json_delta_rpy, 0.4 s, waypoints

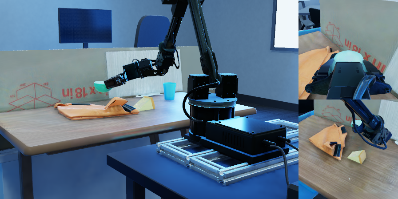R 424 8 68, 56 77 -29, 81 -59 1, 54. Camera -547 520 218, 82 -55 -18, -56 -83 1

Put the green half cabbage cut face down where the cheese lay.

{"arm": {"position": {"x": -3.6, "y": -4.1, "z": 8.0}, "rotation": {"roll": 0.1, "pitch": -0.5, "yaw": 0.1}, "grip": 0.73}}
